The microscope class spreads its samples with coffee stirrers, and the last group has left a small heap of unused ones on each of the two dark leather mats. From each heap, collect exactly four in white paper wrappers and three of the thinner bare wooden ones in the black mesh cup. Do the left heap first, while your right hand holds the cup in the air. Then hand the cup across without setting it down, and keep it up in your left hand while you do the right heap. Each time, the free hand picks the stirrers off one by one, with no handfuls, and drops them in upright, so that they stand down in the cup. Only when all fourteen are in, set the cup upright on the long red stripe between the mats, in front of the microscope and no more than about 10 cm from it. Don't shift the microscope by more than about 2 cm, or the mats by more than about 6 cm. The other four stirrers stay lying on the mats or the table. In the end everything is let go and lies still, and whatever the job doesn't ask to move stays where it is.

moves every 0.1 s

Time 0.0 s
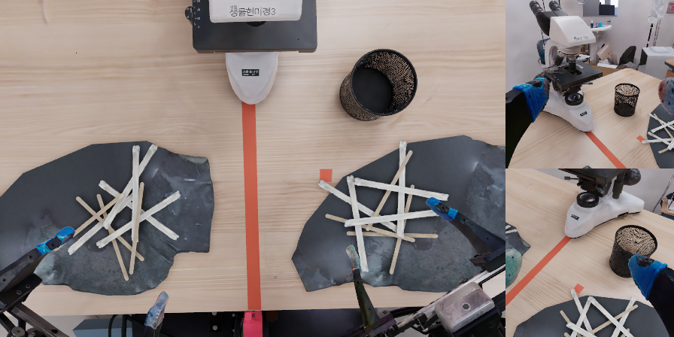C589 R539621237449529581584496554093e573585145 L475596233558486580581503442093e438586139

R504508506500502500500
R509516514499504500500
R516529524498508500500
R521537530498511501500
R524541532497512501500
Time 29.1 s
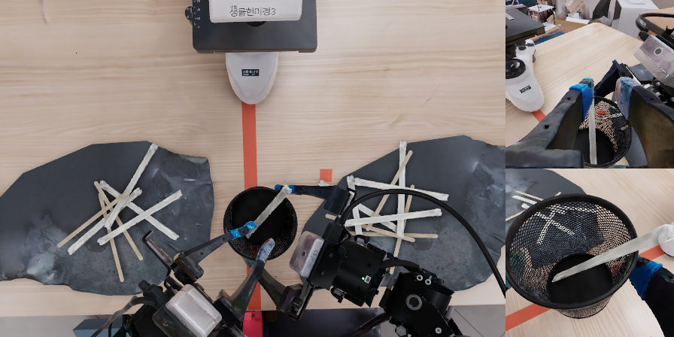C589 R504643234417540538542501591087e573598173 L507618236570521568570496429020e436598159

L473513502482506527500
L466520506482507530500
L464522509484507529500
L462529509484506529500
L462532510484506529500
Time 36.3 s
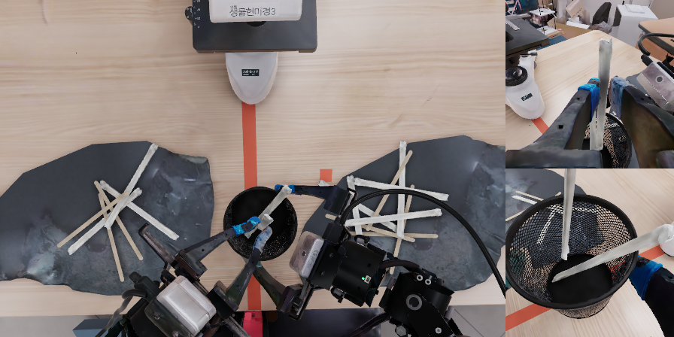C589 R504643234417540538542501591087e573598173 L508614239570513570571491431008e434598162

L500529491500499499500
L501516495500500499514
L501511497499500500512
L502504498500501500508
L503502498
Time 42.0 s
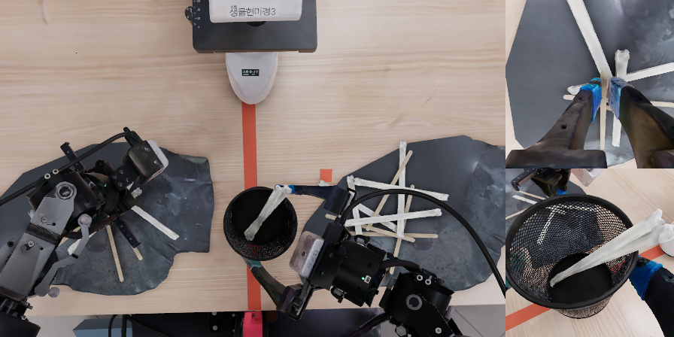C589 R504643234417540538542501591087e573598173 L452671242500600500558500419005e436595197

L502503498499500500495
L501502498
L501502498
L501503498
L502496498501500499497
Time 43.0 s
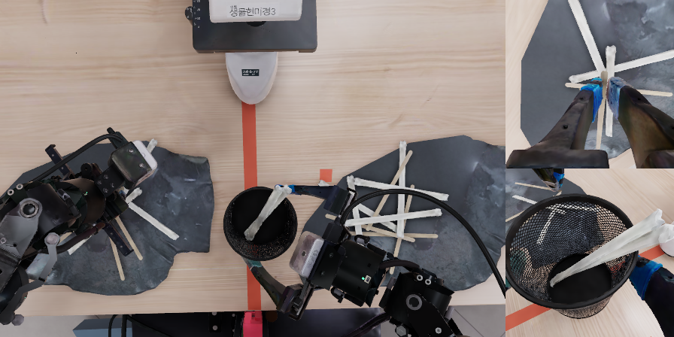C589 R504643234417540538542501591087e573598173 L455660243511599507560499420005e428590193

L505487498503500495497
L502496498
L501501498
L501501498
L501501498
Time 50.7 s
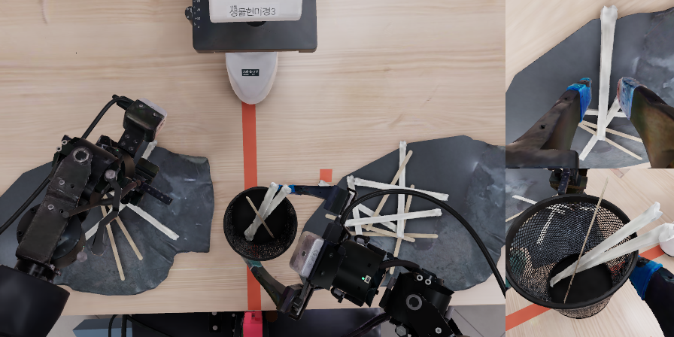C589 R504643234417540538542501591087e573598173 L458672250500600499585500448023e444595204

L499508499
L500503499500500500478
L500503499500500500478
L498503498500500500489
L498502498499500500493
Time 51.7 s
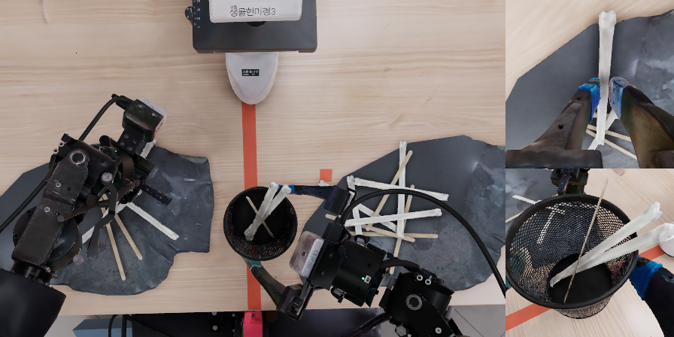C589 R504643234417540538542501591087e573598173 L458670251503600503585499447008e442594203

L502471499507501493493
L503471499508501493493
L503474499507501493493
L502485498504501495493
L500494499
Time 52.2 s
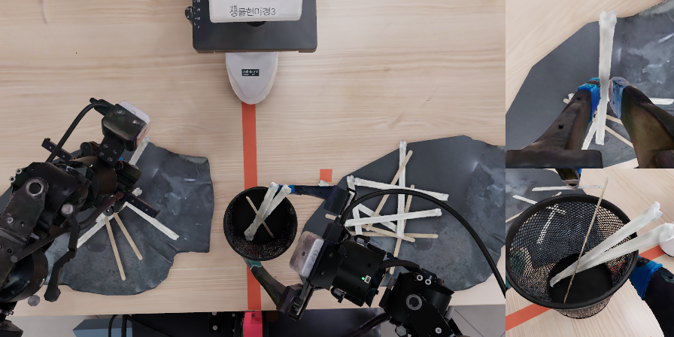C589 R504643234417540538542501591087e573598173 L459660251512598514584498445008e433592196

L501499498
hold
hold
hold
hold
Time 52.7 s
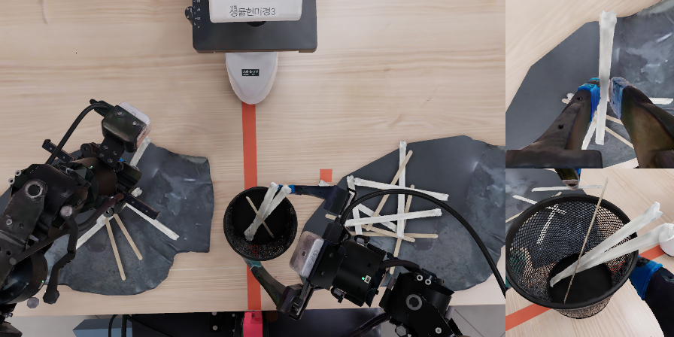C589 R504643234417540538542501591087e573598173 L459659251513598514584497445008e432592195

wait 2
L502488500504500496507
L503476500509501492500
L507461500514501487500
L513453498517501485500
L520450497518501484500
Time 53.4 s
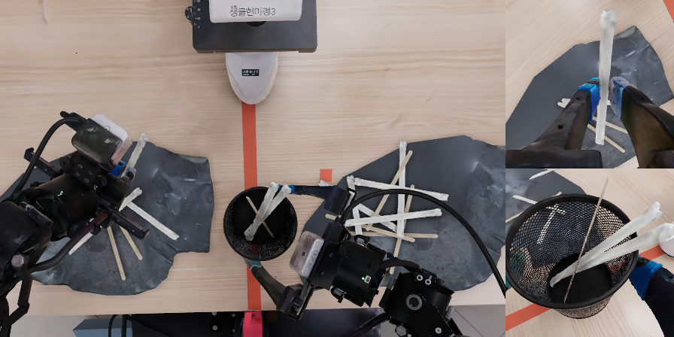C589 R504643234417540538542501591087e573598173 L464643251531589533582493444008e424588187

L524450495517501484500
L528452494515501484500
L530454493515501484500
L534456491515501484500
L536459490515501484500
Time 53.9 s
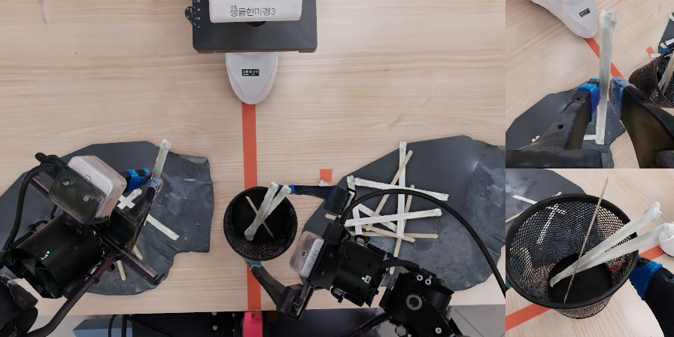C589 R504643234417540538542501591087e573598173 L479620250553564555579486440008e419584177

L540463488515501482500e506511484
L541468486516501481500e511517483
L543479482517501480500
L543488479517501480500
L539511474514502482500
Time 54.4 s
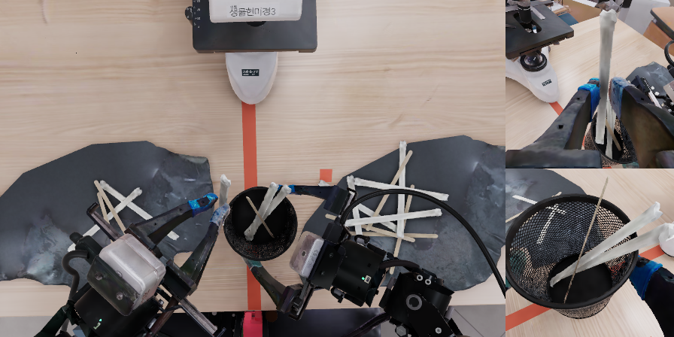C589 R504643234417540538542501591087e573598173 L499606244568523570573485434008e425591169

L533527475513501484500
L521542478507501490500
L514544482503501494500
L507535489
L505528492500500499500
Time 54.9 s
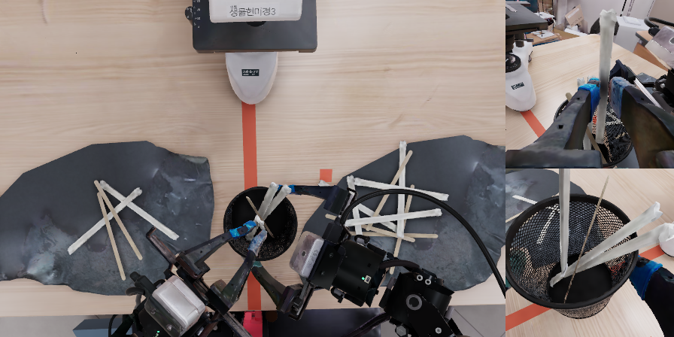C589 R504643234417540538542501591087e573598173 L507622237570505572571484432008e434598163

L504516495500501499514
L503512497499501500512
L502504499500501500508
L503502499
L503500499
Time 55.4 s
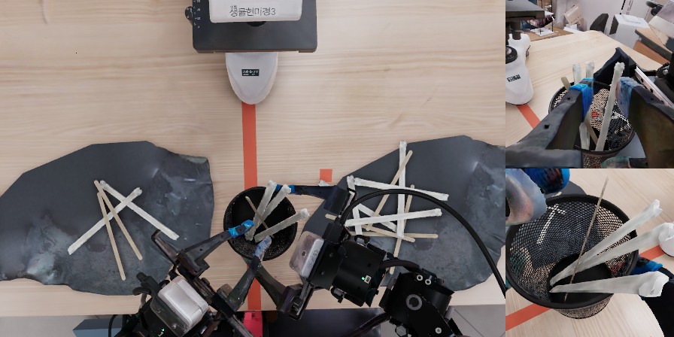C589 R504643234417540538542501591087e573598173 L507625236570505571571484431020e435599163

L502500499
L502500499
L502500499
L502500500
hold
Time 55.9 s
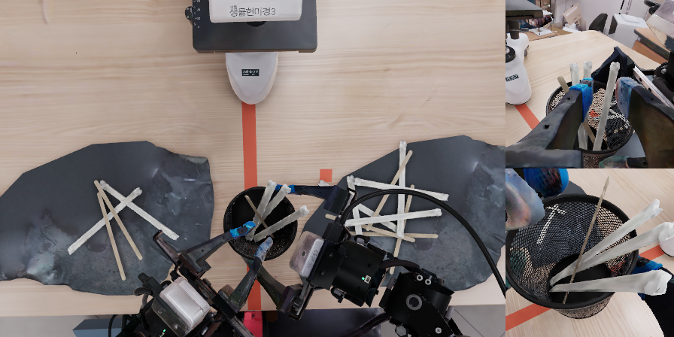C589 R504643234417540538542501591087e573598173 L508626236570505571571484431020e435599163

hold
hold
hold
L497498498494496502500
L493496496487493505500
L481495490478489508500
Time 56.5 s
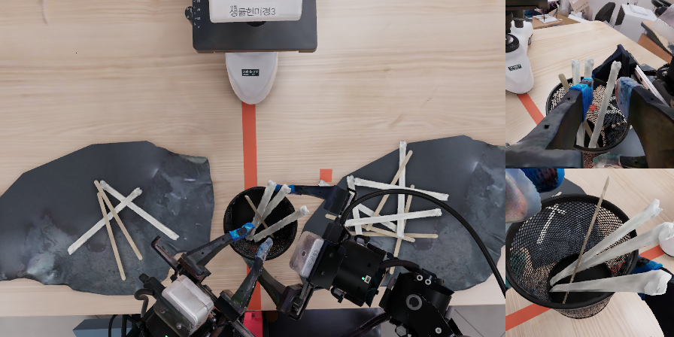C589 R504643234417540538542501591087e573598173 L506625235565518574576479438020e434597161

L470498487472486511500
L463502485470485512500
L461505485471485511500
L457513487472485512500
L456517488472486512500
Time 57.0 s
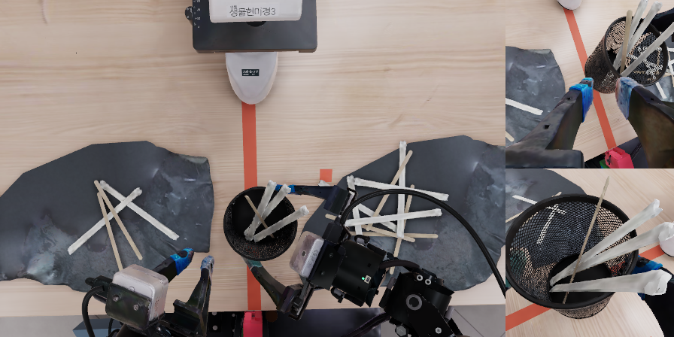C589 R504643234417540538542501591087e573598173 L487631226538566564592471475020e427590157

L455523490472486511500e499499500
L455525494473486511500e504505503
L454529497474485510500
L455533497474485510500
L455538498474486511500
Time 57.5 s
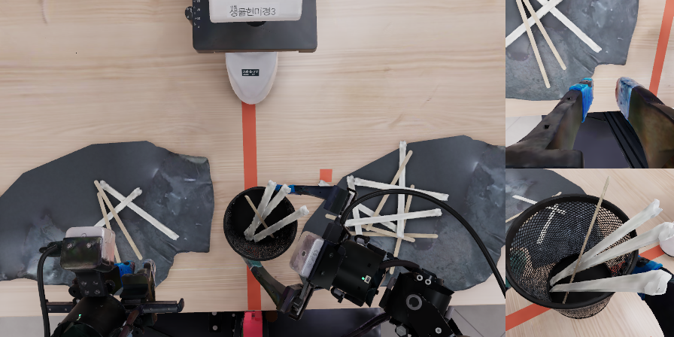C589 R504643234417540538542501591087e573598173 L466647220514595529598483508020e427592162

L456541499475487511500e512516520
L464541499479489508500e517519515
L475540499483490505500
L484533499490493503500
L492526499495496502500
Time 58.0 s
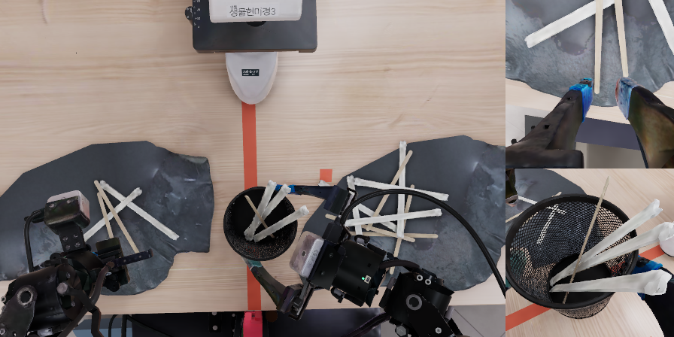C589 R504643234417540538542501591087e573598173 L452665219501600501597499526020e433598170

L498514499
L500505499
hold
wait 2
L499505499499502499500
L497510498
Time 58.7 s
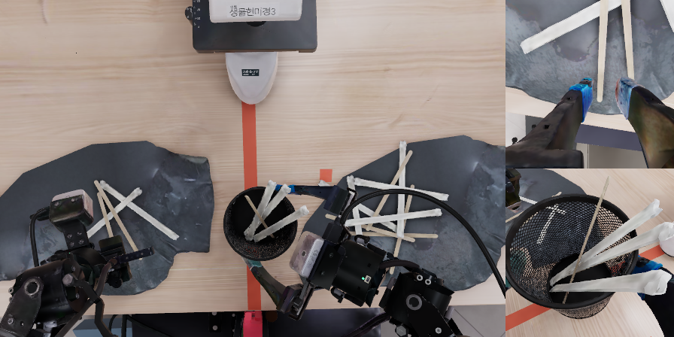C589 R504643234417540538542501591087e573598173 L451668218501600500597499525020e434599170

L498513497
L500513498
L501510498
L501507499
L501503500500500500481e507504498
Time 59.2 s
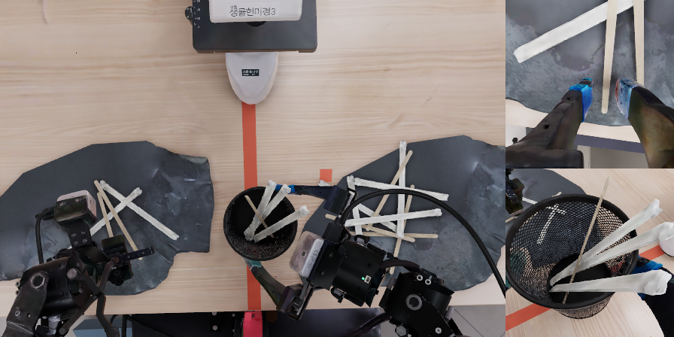C589 R504643234417540538542501591087e573598173 L451672218501600499597499524015e436600171

L501502500500500500481e506504497
L499502499500499500491
L497502498
L497502498
L497502497
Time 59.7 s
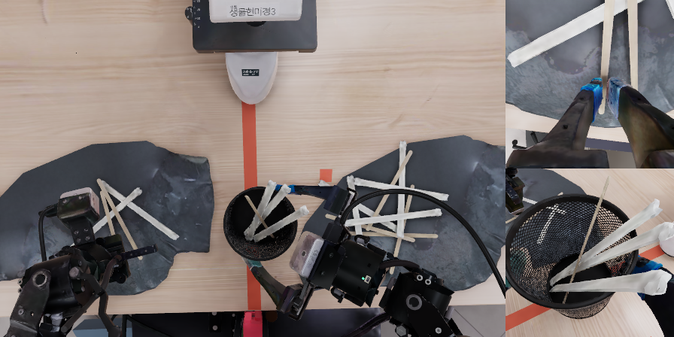C589 R504643234417540538542501591087e573598173 L452672219502600500597498524005e437601170

L497497498502500500497
L497492499504501499497
L500485499507504497497
L502480501510505496497
L506479500511505496497
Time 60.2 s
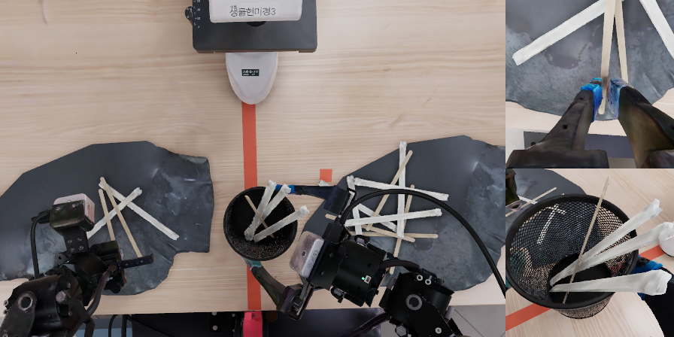C589 R504643234417540538542501591087e573598173 L453667220506599511598492518005e435599165

L508479500512504496497e498494477
L509481500510504496497e501495479
L508483500509503497497
L506490499506502498497
L502497498
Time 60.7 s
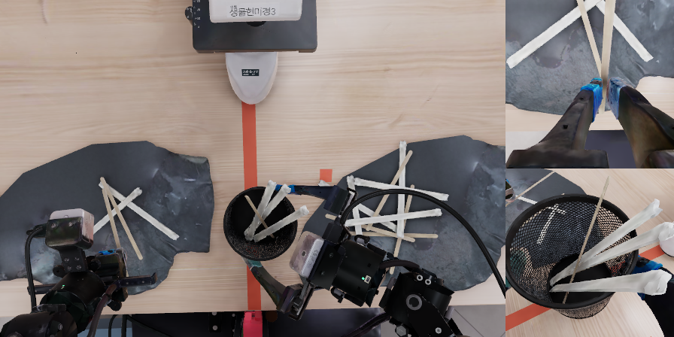C589 R504643234417540538542501591087e573598173 L457660221512596526598485511005e434597158

L499500498
hold
hold
hold
hold
hold
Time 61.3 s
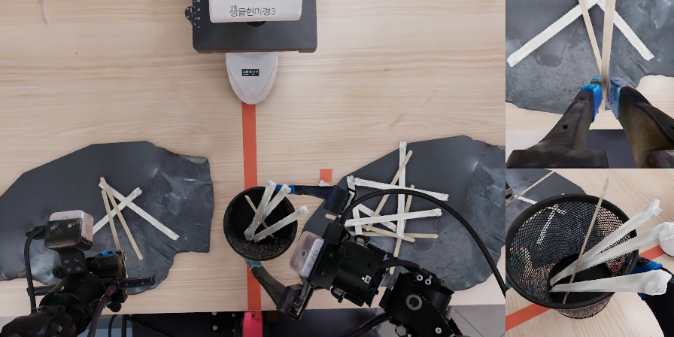C589 R504643234417540538542501591087e573598173 L456660221512596526598485511005e434596157

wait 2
L503492501506503498507
L507484502512506496500
L517475503518508494500
L525469505522510492500
L533465505523510491500
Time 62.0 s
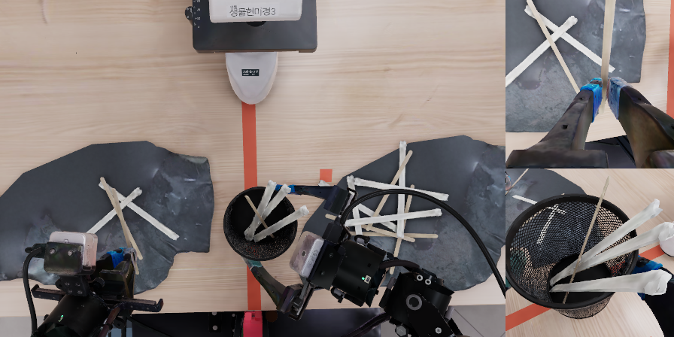C589 R504643234417540538542501591087e573598173 L464649225524583550597476493005e434592149

L535465505521509492500
L537464506520510492500
L539463506520511492500
L540463505520511491500
L541464504520511490500
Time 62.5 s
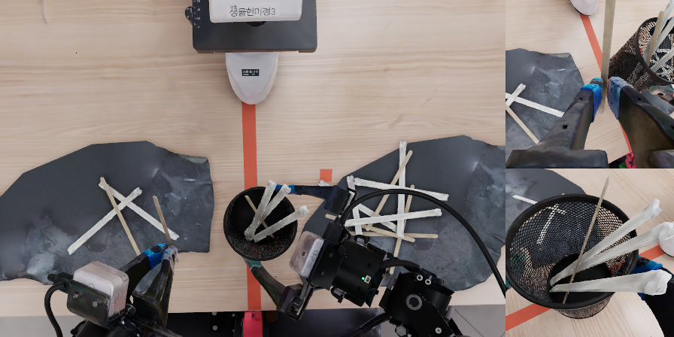C589 R504643234417540538542501591087e573598173 L482630230544555571590473466005e436590145

L541469504521512490500
L541472505521512490500
L540483506521512490500
L539491506521512490500
L534505504517510492500
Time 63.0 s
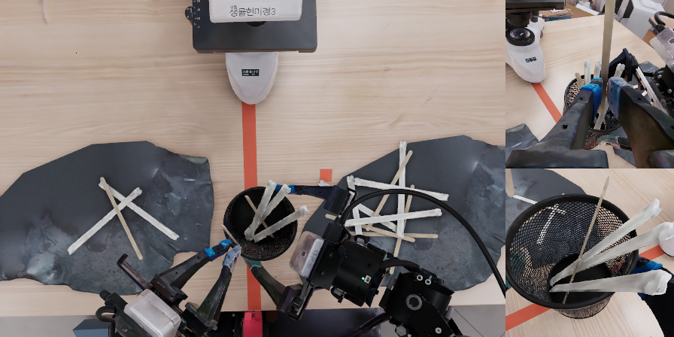C589 R504643234417540538542501591087e573598173 L501619233565517574576478439005e440596148

L530513503514508493500
L521518502509506496500
L514520501505504498500
L507514501502501499514
L505510500500501500512
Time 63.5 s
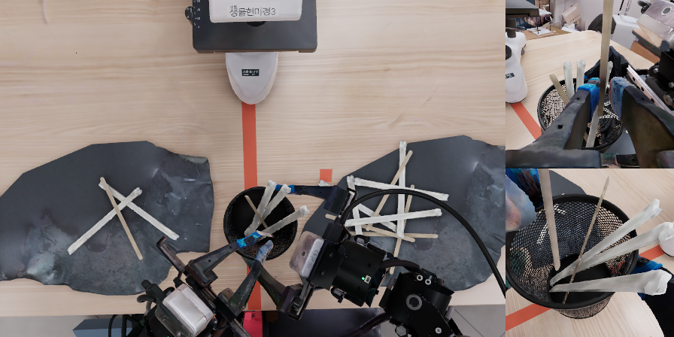C589 R504643234417540538542501591087e573598173 L509626234570505571570482431012e445601153

L503504500500501500507
L502502501
hold
hold
hold
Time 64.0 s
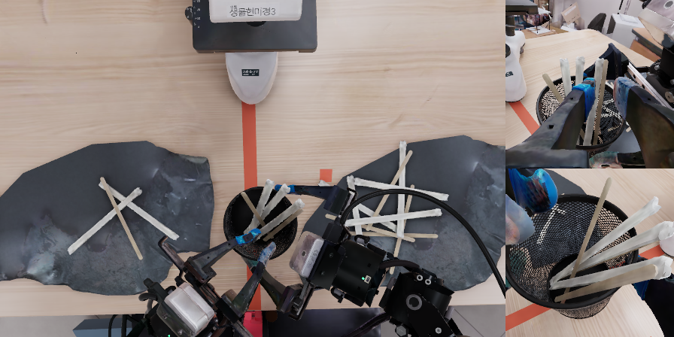C589 R504643234417540538542501591087e573598173 L509626234571505571570482431016e445601154

hold
hold
hold
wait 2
L496498498496501506507
L492497497491502513507
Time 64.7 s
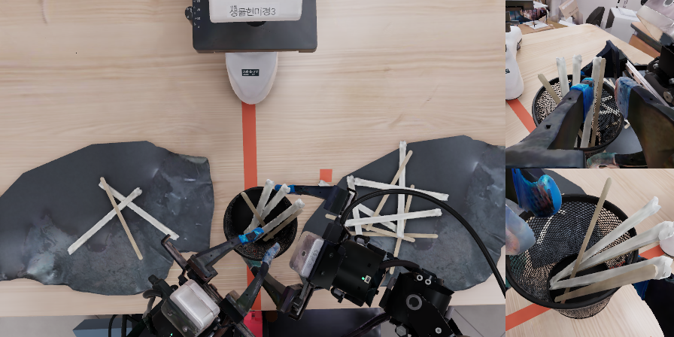C589 R504643234417540538542501591087e573598173 L509627233572512569570483430020e444601154

L475497500486503521500
L463502503481504527500
L454508508481505530500
L452512512483506530500
L451519516484505530500
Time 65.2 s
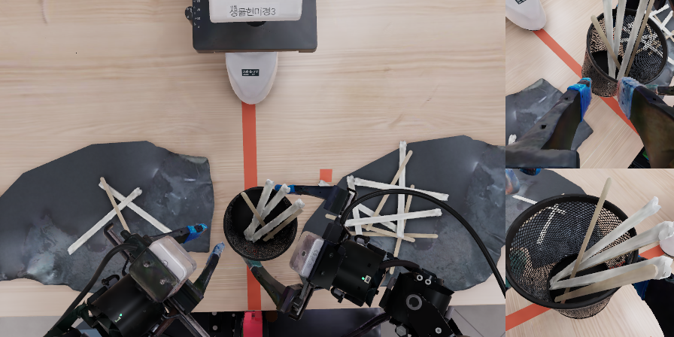C589 R504643234417540538542501591087e573598173 L491634233559565548570488429022e433596162

L452523518484505529500
L453531518482504528500
L455535517482504528500
L458539517482504527500
L461541517482505526500
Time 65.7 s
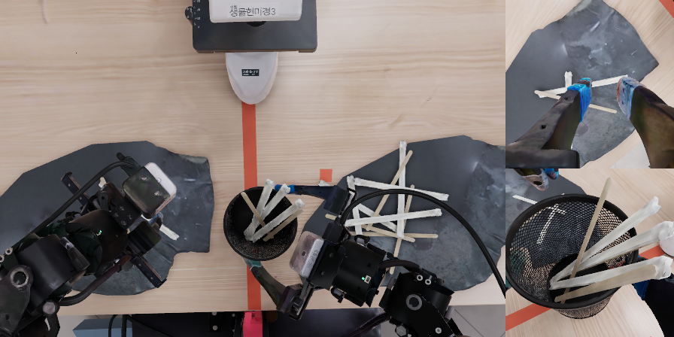C589 R504643234417540538542501591087e573598173 L468651239523596516566497425022e432597181

L468541514485504522500
L474539511488502518500
L484533505491501511500
L491526502495500506500e508497517
L497514501498500503500e501496510
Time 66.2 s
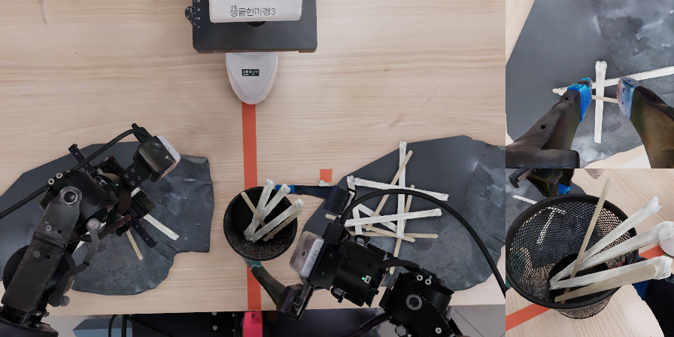C589 R504643234417540538542501591087e573598173 L458667242501600500563499423022e439598194

L497505500
L498500501
hold
hold
hold
L499503500
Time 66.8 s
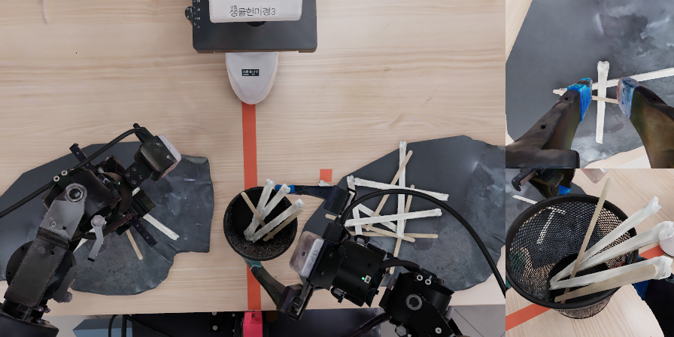C589 R504643234417540538542501591087e573598173 L458667242500600499563499423022e439598195

L499506500
L499508499
L500506499
L500505499
L500506500
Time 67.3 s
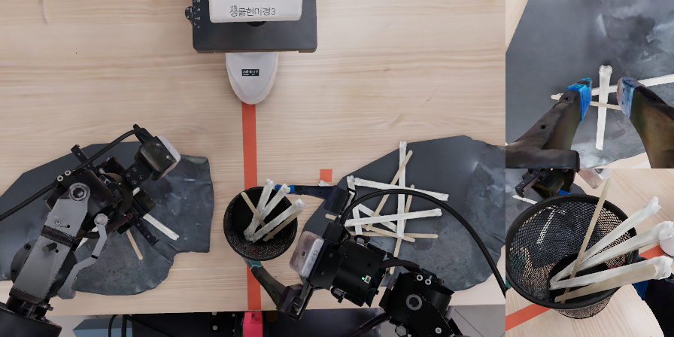C589 R504643234417540538542501591087e573598173 L457670242500600500564500423022e440598195

L500505500
Le498497503
Le497497503
hold
L496499500
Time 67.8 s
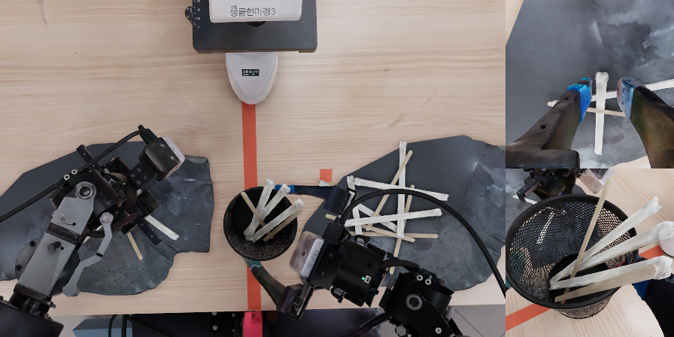C589 R504643234417540538542501591087e573598173 L458671242501600499563499423022e440597196

L497499500
hold
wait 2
L501502500
L501504500499500499500
L501506500
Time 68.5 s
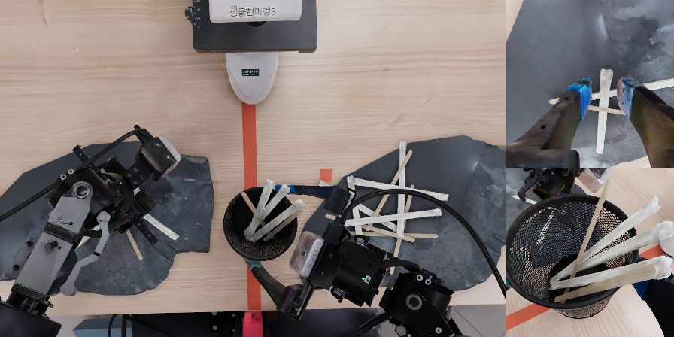C589 R504643234417540538542501591087e573598173 L457672242500600499564499423022e440597196

L502506500
L503504501500501500478
L503503500500501500478
L503503499500500500490
L502502499500500500493
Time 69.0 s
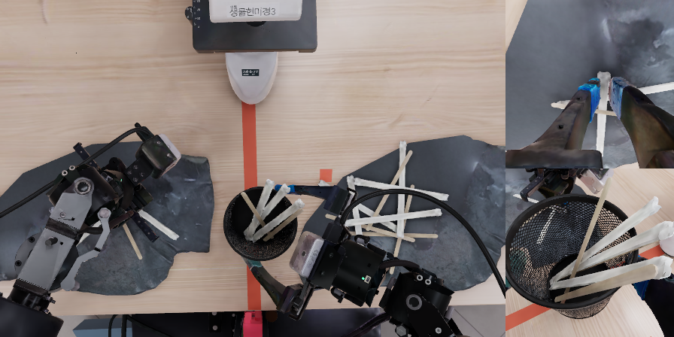C589 R504643234417540538542501591087e573598173 L457672243500600499564499423008e440597197

L502502499500500500493
L502502499500500500493
L502502499
L503502499
L502502499
L502502499
L502502499
L502502499
L502502499
L502502499
L502501499
L502500499
L506497502503501497493
L510494505505501494493
L513486508508500490493
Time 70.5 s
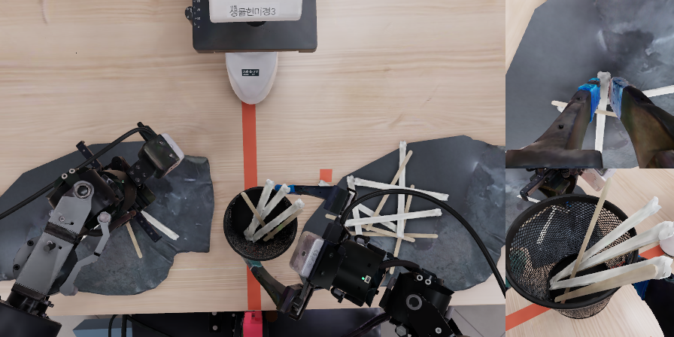C589 R504643234417540538542501591087e573598173 L460670245505600504563500422008e439597196

L517480511510499486493
L517477512512500484493
L515477511511500485493
L513478509511500486493
L514478509512501485493e485493491
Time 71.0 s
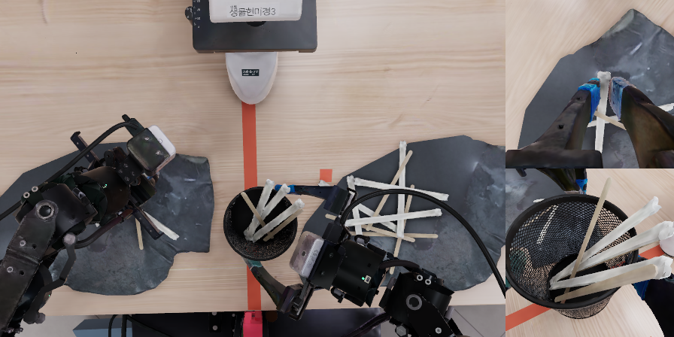C589 R504643234417540538542501591087e573598173 L468659252530592525564500423008e433595190

L512479507511501485493e485492490
L510480506511500486493
L511480505511500485493
L509480505511500485493
L504489502506500491493
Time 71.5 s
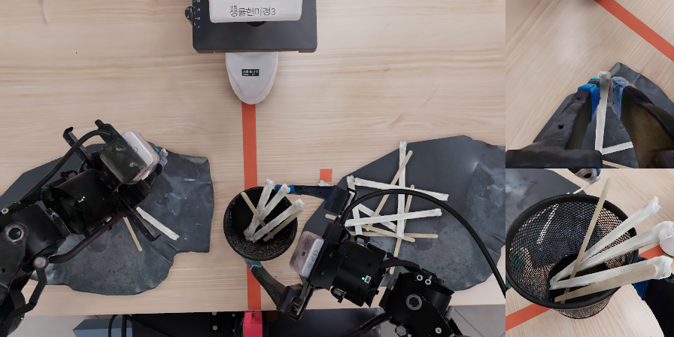C589 R504643234417540538542501591087e573598173 L473649257551575542564501423008e428593186

L501498498502500497493
L501501497
hold
hold
hold
L499489501501500499507
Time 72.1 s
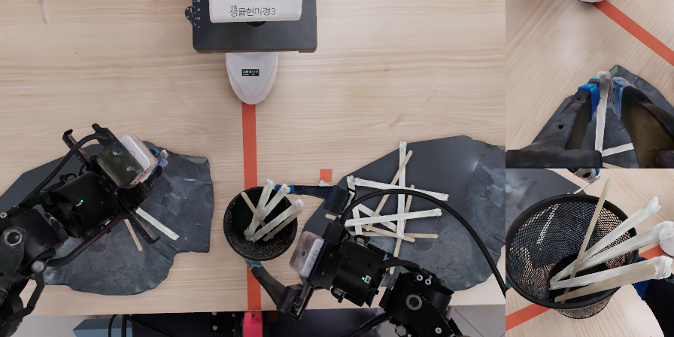C589 R504643234417540538542501591087e573598173 L474648256552574543564500423008e427592185

L498477502502500498500
L496462506505501498500
L494455508508502499500
L494451511510502499500
L495451512510502499500
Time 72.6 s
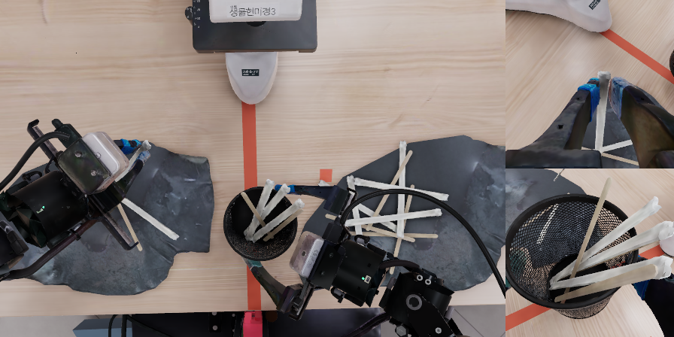C589 R504643234417540538542501591087e573598173 L472630259555567549562506422009e422587183

L500449514511502498500
L504449513511501497500
L511450510510501494500
L516452508509500492500e496492505
L523455503508499489500
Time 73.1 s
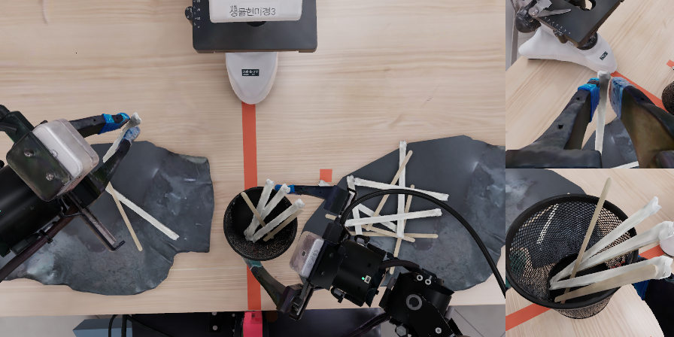C589 R504643234417540538542501591087e573598173 L476606264561553559563512423009e420583184

L529459499506499487500
L535467492504499485500
L538469490504498483500
L541478483502498482500
L543485479500498482500
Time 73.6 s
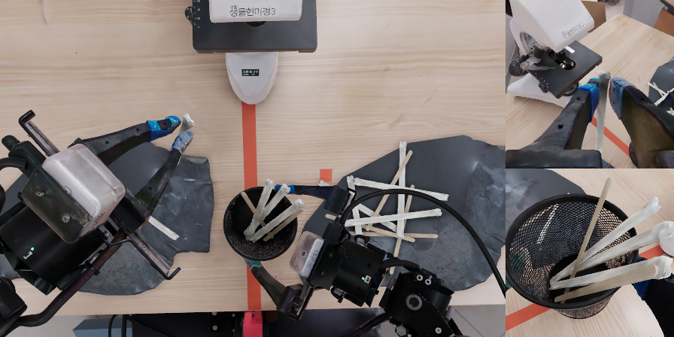C589 R504643234417540538542501591087e573598173 L492591261568531566569501428009e423588184

L542496473499499483500
L541503468498499483500
L534517465497499486500
L528526463498500489500
L516536466497500495500
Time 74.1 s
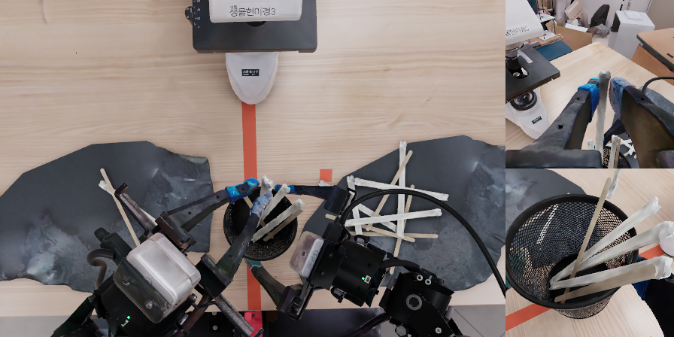C589 R504643234417540538542501591087e573598173 L508596247571514569570487430009e430596176

L507540469497500499500
L499539478498500501500e500499475
L496538483498500503500e500498480
L496530489499500503500
L498522493
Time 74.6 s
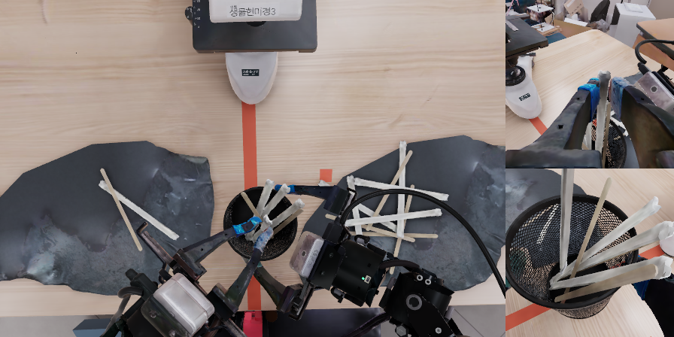C589 R504643234417540538542501591087e573598173 L508610239571515569571489430009e430596166

L500515495499501501514
L500511497499501501512
L501506498499501500507
L501504498
L501502498
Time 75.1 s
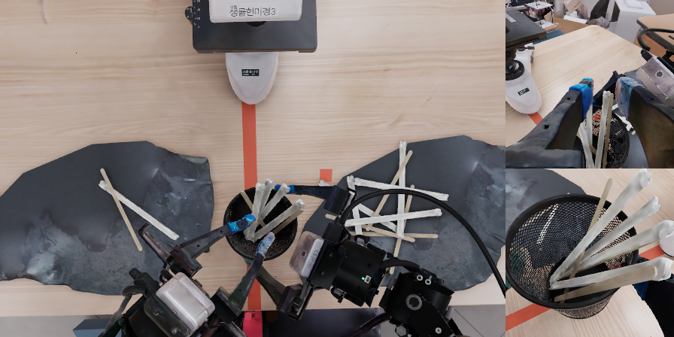C589 R504643234417540538542501591087e573598173 L507613238571516569571489430020e430596165

L501502498
L501502498
L501502498
L501502499
hold
